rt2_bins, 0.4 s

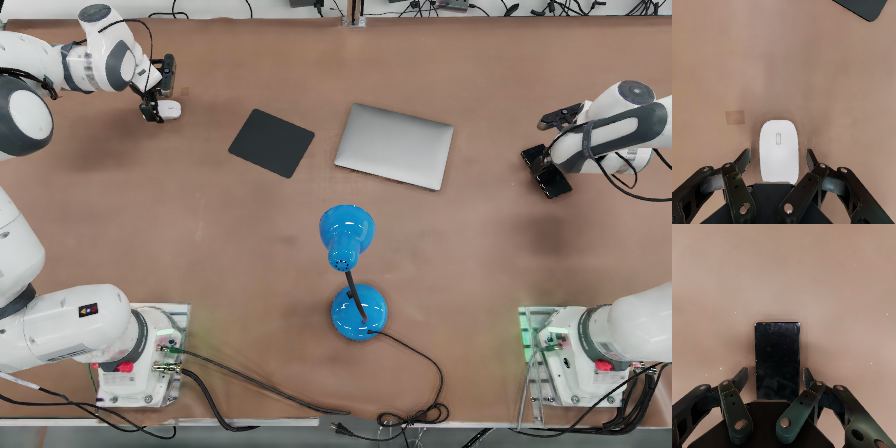R 444 -529 19, 1 1 -100, 35 -94 0, 84. L 656 573 15, -1 0 -100, -100 -5 1, 85. Camera -48 40 1036, 32 1 -95, 0 -100 -2

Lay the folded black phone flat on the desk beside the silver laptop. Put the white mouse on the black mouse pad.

0 128 128 127 128 128 128 1 128 129 128 130 127 131 0
